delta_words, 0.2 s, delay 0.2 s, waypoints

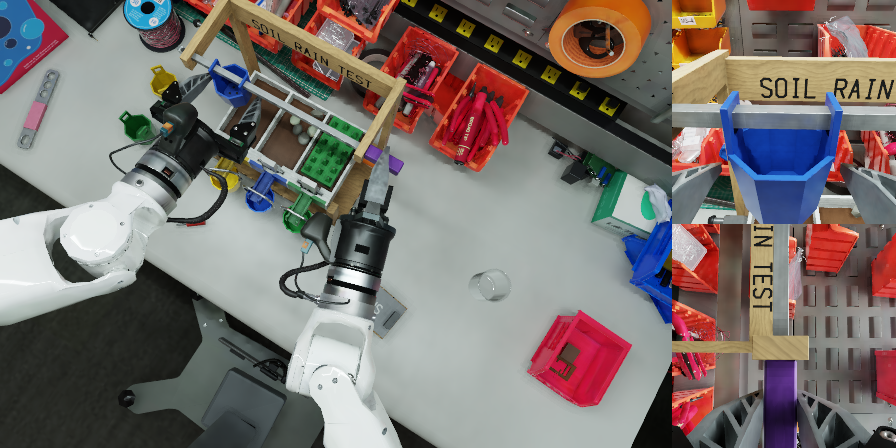R 73 631 199, 25 0 97, 0 -100 0, 18. L -151 673 322, 47 28 84, 87 0 -49, 74. Camera 921, 0 98 18, 100 0 0

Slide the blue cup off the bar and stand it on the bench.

R right 0 tipaway 0 close 18 L right 1 down 2 away 2 tipaway 0 close 40
